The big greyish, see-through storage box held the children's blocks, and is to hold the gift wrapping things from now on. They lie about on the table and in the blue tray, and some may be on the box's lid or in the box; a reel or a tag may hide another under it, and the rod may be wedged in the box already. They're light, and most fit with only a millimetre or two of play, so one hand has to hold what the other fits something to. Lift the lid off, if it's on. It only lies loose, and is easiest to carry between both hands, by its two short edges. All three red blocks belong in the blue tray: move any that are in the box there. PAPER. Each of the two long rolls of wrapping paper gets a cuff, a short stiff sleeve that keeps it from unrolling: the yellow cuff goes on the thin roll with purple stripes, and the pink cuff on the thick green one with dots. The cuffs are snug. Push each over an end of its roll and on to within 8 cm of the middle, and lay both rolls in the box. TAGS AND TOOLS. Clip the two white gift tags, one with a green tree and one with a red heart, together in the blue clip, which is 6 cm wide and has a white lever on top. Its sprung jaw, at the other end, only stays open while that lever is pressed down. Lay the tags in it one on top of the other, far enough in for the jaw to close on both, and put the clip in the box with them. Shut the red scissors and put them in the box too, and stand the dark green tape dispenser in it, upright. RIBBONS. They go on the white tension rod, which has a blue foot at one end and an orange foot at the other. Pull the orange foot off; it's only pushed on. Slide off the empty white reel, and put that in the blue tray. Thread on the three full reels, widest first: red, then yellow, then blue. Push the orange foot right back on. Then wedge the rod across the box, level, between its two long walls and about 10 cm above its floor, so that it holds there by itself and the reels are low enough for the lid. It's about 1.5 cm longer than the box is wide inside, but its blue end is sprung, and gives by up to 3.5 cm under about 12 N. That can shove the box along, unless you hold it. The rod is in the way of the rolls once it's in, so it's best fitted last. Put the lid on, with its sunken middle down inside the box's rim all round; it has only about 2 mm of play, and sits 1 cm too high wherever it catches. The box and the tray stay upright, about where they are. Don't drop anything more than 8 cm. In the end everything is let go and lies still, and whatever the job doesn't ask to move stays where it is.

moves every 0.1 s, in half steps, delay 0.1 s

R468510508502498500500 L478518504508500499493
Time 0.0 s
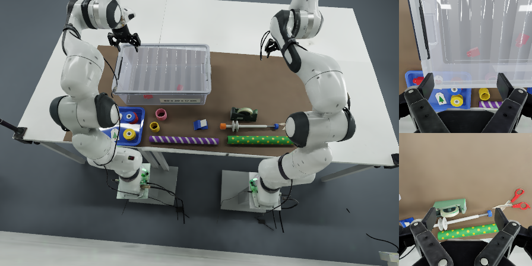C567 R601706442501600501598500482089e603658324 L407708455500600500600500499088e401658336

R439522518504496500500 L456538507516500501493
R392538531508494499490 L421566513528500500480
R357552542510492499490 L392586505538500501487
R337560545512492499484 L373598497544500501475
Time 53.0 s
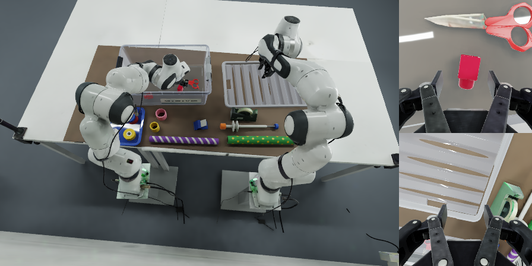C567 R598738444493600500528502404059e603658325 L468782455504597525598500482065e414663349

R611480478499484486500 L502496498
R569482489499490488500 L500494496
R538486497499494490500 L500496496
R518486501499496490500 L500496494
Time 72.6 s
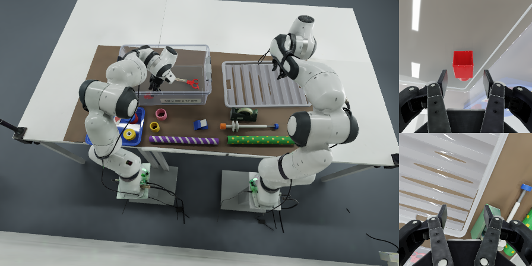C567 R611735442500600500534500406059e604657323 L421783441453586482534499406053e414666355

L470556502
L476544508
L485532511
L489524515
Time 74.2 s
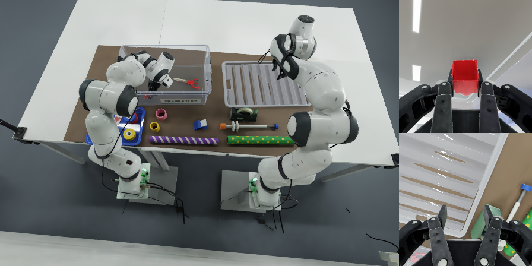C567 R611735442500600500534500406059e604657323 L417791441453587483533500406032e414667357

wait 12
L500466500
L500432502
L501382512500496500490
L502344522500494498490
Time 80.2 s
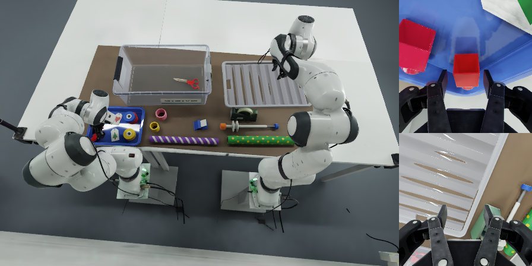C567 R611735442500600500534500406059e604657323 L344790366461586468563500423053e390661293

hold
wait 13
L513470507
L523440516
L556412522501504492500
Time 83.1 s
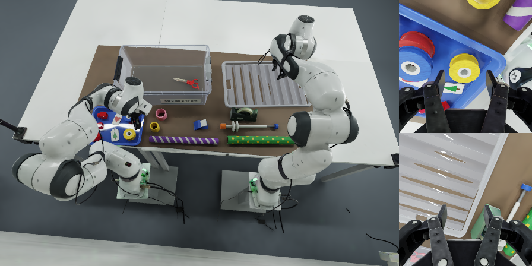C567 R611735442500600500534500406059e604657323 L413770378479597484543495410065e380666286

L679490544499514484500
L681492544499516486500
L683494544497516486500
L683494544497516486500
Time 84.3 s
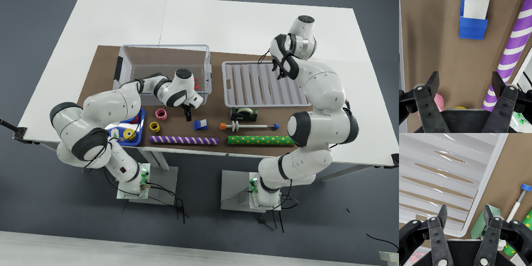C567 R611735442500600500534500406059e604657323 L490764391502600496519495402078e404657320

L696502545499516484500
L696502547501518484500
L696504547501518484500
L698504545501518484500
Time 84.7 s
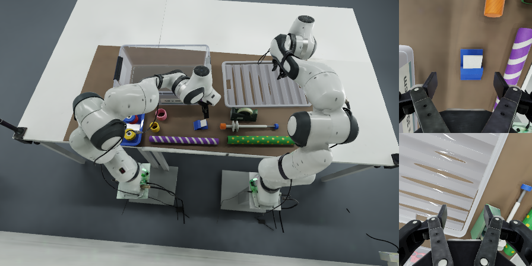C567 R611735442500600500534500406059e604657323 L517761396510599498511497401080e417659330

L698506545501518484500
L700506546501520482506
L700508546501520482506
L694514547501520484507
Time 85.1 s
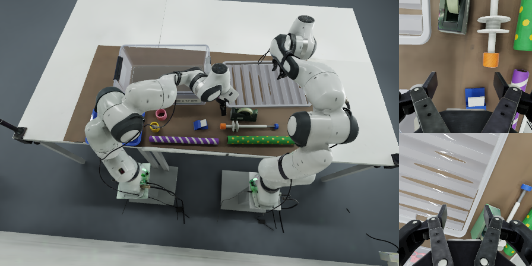C567 R611735442500600500534500406059e604657323 L543759400519598499503499400085e431666340

L690520547501520484500
L649542540501516490500
L611560534502514494500
L566556528502510498500
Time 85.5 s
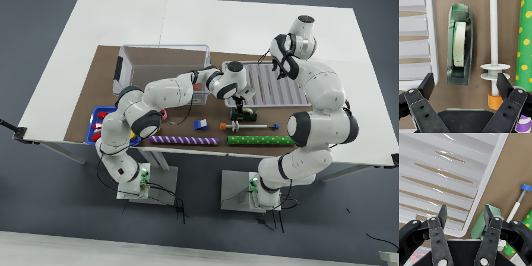C567 R611735442500600500534500406059e604657323 L565761403526597498498499400087e443675347

L538540523502508500500
L521522521504508500500
L513510517504508500500
L509510515504508500500
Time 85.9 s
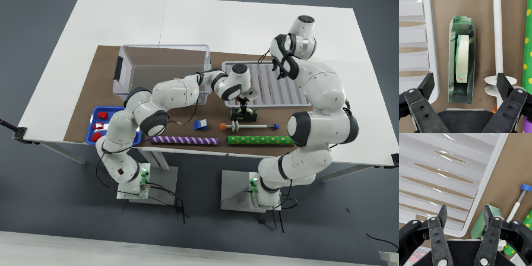C567 R611735442500600500534500406059e604657323 L569765404526596498497498400087e448679350

L507512514504508502500
L507516512502506502500
L505514512
L503512510
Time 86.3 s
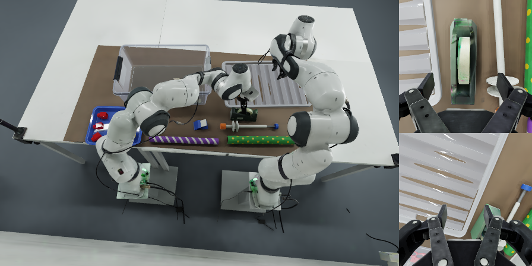C567 R611735442500600500534500406059e604657323 L570766405526596498494499400087e449680350

L500506506
L498500504
L496496500
L494494498
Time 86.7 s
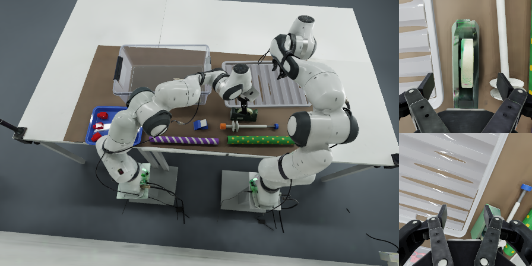C567 R611735442500600500534500406059e604657323 L571767406526596498494500400087e450681351

L494496498
L494498496
L494498496
L494498498
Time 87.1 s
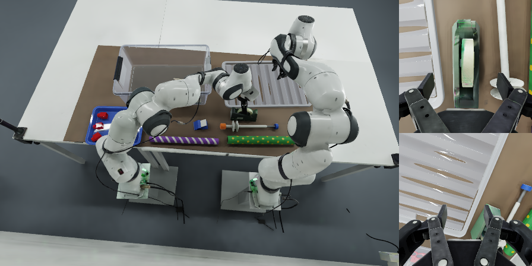C567 R611735442500600500534500406059e604657323 L570767406526597498494500400087e450681351

L496498498
L496498498
L496496498
L496496498
L496496498
L496498498
L498498498
L498500498
L498502498
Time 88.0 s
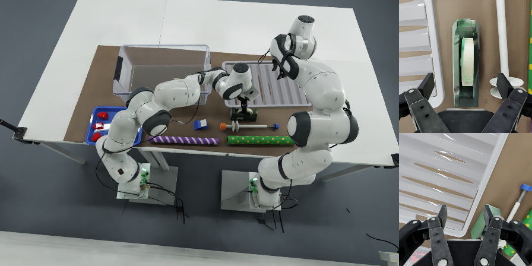C567 R611735442500600500534500406059e604657323 L570766406526597498494499400087e449681351

L498502498
L502522496
L506544494
L512560493
L522570496
L530574500
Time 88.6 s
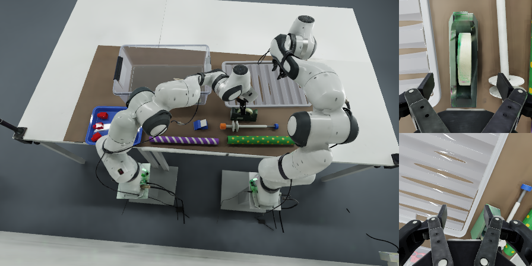C567 R611735442500600500534500406059e604657323 L568772405524597497494498400087e450682351

L538574501
L540570503
L540566503
L536546506
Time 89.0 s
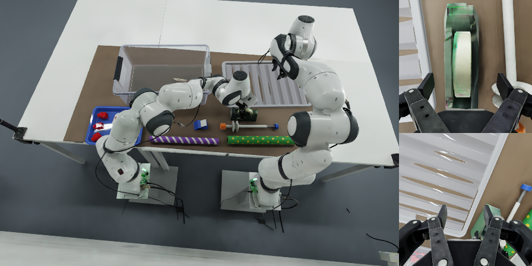C567 R611735442500600500534500406059e604657323 L570781404524597497493498400087e452685352

L532530506
L531514508504498496500
L529508508504498496500
L529506508502498496500
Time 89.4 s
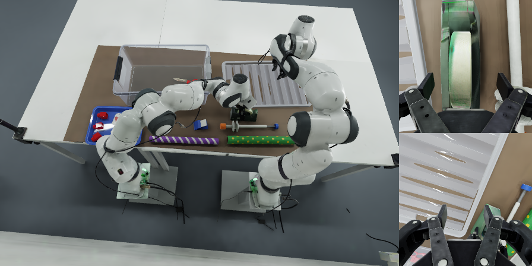C567 R611735442500600500534500406059e604657323 L570784404523597497493499400087e454686353

L528508506502498494500
L526508506
L520510505
L512508503500498498460
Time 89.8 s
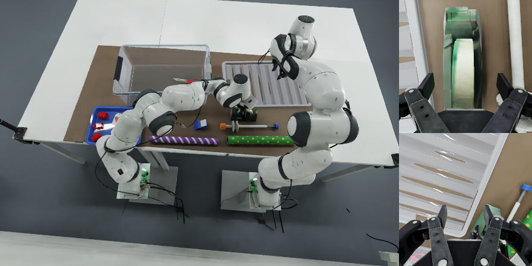C567 R611735442500600500534500406059e604657323 L573784405526597498493500400087e454688353

L506502502500498500460
L500498500500498500460
L498496500500498500460
L496496498500500502460
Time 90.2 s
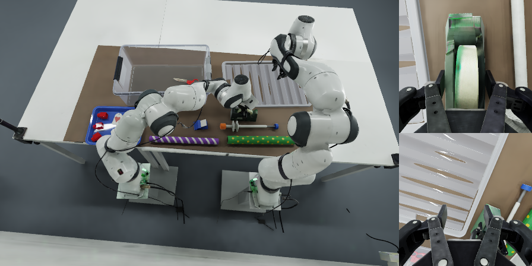C567 R611735442500600500534500406059e604657323 L575785406526597498494500400056e455689354

L496496496500500502460
L496496496500500502460
L496496496500500502460
L496496496
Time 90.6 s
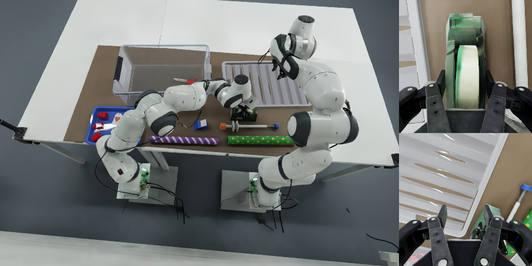C567 R611735442500600500534500406059e604657323 L575785406526597499494500400056e455689354

L496496496
L496496496
L496496496
L496496496
L496496496
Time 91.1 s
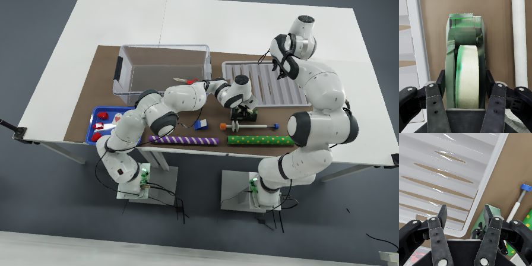C567 R611735442500600500534500406059e604657323 L574785405526597499495500400056e455689354

L496496496
L496496496
L496496496
L496496496
L496496498
L498496500
L498496502
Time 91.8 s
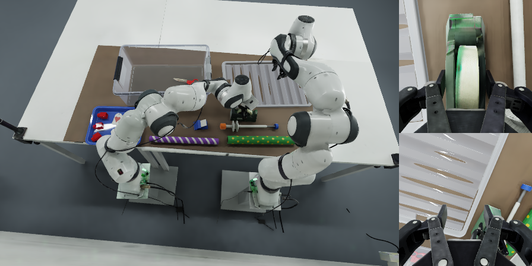C567 R611735442500600500534500406059e604657323 L574785405525597498494500400056e455689353

L498496502
L498496502
L494464504
L490432505
L469388514
L447352524
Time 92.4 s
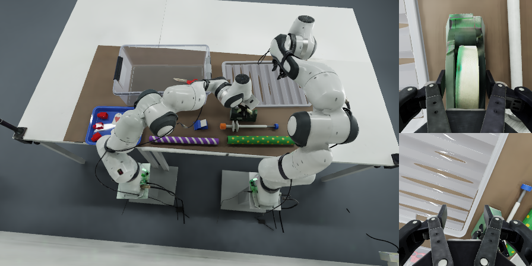C567 R611735442500600500534500406059e604657323 L573780405524597498494500400056e453686352

L424334531500498496490
L408330534
L398338531
L396346527498500494490
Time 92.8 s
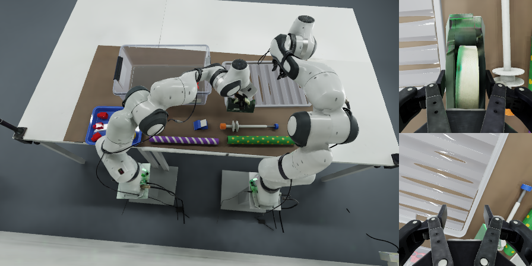C567 R611735442500600500534500406059e604657323 L561756410523597500496501400056e443676349

L389364524495500492490
L381378524495500492490
L365406525495502492490
L352428528495502492490
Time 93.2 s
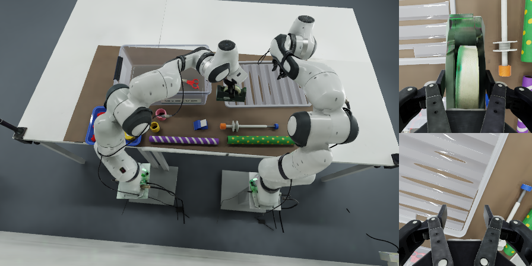C567 R611735442500600500534500406059e604657323 L542737415522598501498501400056e430666343

L342454529497502490490
L336474529497502490490
L333486527497502490490
L335490525499500490490
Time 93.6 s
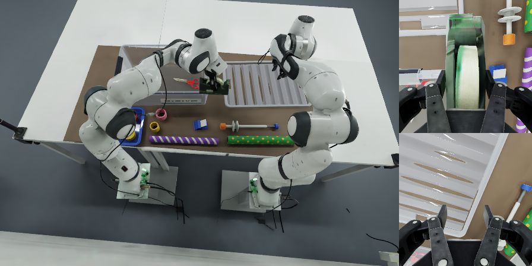C567 R611735442500600500534500406059e604657323 L516732421521598499498500400056e418660336

L337488525499500490490
L341484525499500490490
L343482527501502488490
L346480531501502488490
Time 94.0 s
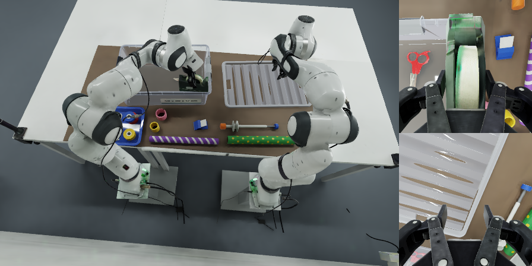C567 R611735442500600500534500406059e604657323 L488733426521598499500499400056e407657328

L348480536501502488490
L349480542501500488490
L356480556503500490490
L358478568503500490490
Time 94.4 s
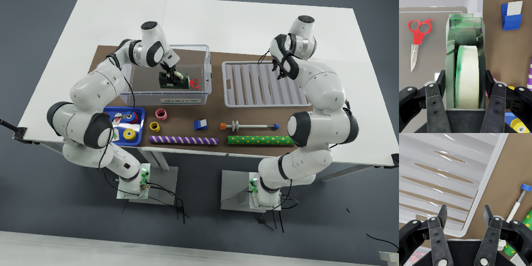C567 R611735442500600500534500406059e604657323 L461733432522598498501498400056e400656323

L365484583505502490490
L368488595505502492490
L376512599505502492490
L383536604504502494490
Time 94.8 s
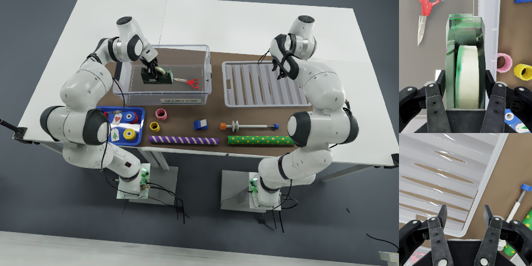C567 R611735442500600500534500406059e604657323 L437734440524597499502499400056e398656324

L393570600502502494490
L402596597504500494490
L412612592506500496490
L418618586508500495490
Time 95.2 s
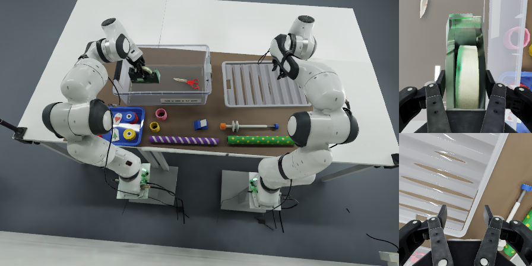C567 R611735442500600500534500406059e604657323 L418748448524597497502497400056e398658332

L429614573508500495490
L436606567508500493490
L450592560508500495490
L462582555510500495490
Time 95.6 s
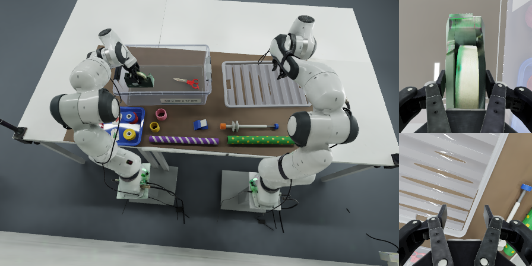C567 R611735442500600500534500406059e604657323 L407766453524597496502496400056e400660342

L479572550510500495490
L493566545510500495490
L499540540510500495490
L501520538510500495490
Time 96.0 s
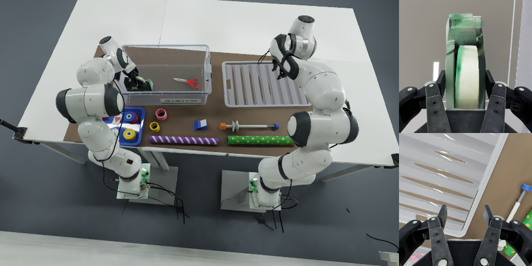C567 R611735442500600500534500406059e604657323 L404778454524597496503496400056e402662348

L502502536510500495490
L502492536510500495490
L502490536510500495490
L502490536510500495490
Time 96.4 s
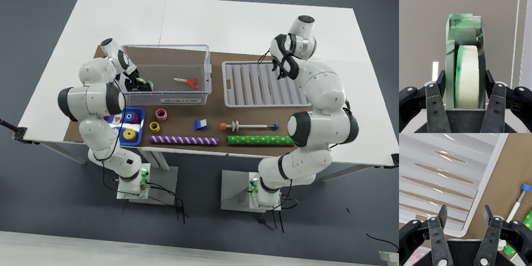C567 R611735442500600500534500406059e604657323 L404779455525597497503496400056e402663350

L502492532508502497490
L500494524
L499500518
L501504510
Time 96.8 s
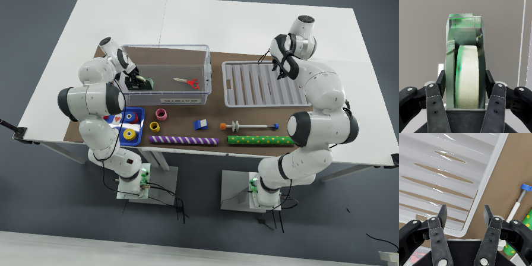C567 R611735442500600500534500406059e604657323 L404777458526597500502500400056e402663350

L500506504
L500504500
hold
hold
